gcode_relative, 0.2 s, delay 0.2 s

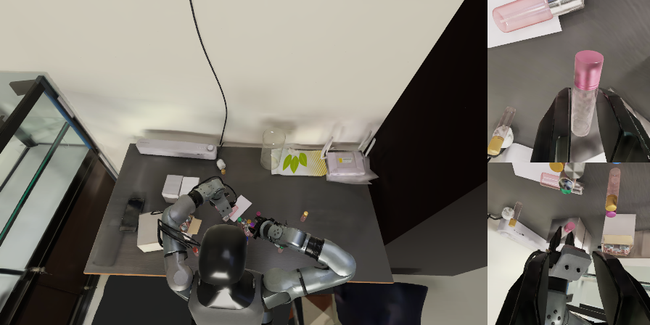R 232 -61 201, 47 52 -72, -85 48 -21, 32. L 351 98 97, 9 10 -99, -63 78 2, 18. Camera -114 -42 1103, 56 3 -83, 7 -100 1

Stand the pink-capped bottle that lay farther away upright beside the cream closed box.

T1 G91 G1 X0.0 Y0.0 Z0.0 A0.0 B0.0 C0.0 S31.8
T2 G91 G1 X0.0 Y-0.1 Z-0.4 A0.0 B0.0 C0.0 S7.2
